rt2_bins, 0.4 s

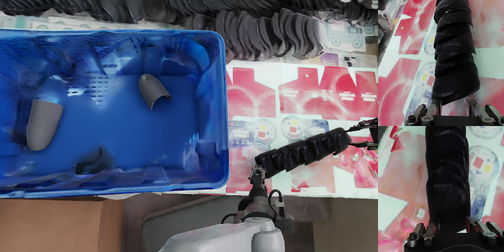R 430 -495 78, 10 24 -97, 99 4 11, 41. L 411 -187 69, 45 -49 -74, -86 -4 -50, 37. Camera 462 98 823, 17 -14 -97, -27 -96 10

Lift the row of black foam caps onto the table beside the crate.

0 129 128 111 128 127 128 142 128 128 111 128 127 128 152
